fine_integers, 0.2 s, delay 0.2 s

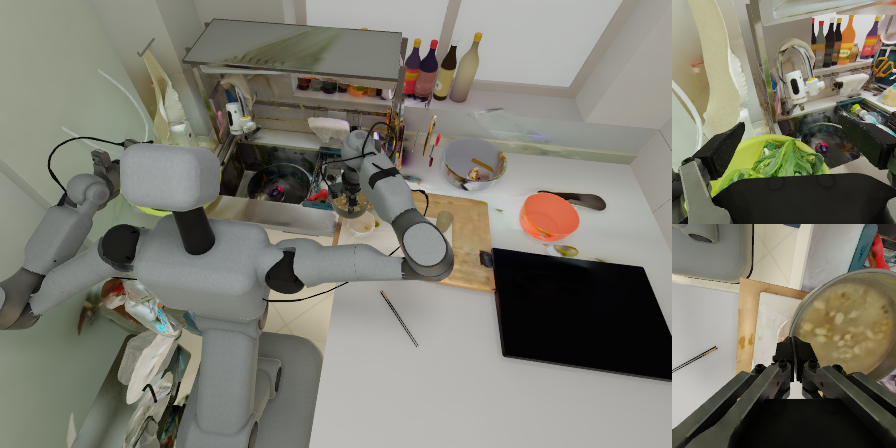R 322 -333 401, 7 1 -100, 98 16 7, 5. L 417 324 523, 93 -26 -26, -27 -96 -1, 100. Camera -383 -387 1336, 57 8 -82, 15 -99 0
32219,-33274,40114,20046,23597,821,528,41675,32444,52311,23568,-3357,18015,10040

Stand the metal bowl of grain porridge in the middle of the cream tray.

30621,-44085,42757,22719,20864,832,0,41675,32444,52311,23568,-3357,18015,10040
